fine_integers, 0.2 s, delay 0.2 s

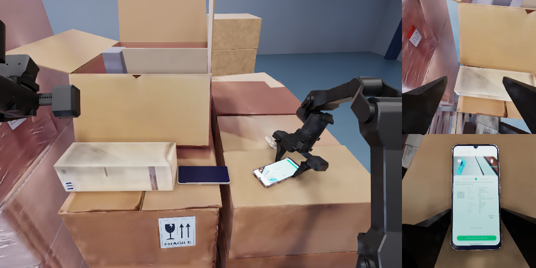R 381 -321 16, -9 40 -91, 94 33 5, 70. L 351 312 281, 76 0 -65, 0 -100 0, 86. Camera -125 28 514, 83 -10 -56, -13 -99 0
38122,-32106,1564,-16057,-22964,-3961,7020,35056,31163,28132,28538,-40,13121,8596

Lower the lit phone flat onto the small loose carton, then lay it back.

38062,-32009,3072,-16071,-22950,-3965,2902,35057,31163,28135,28532,-39,13135,8600
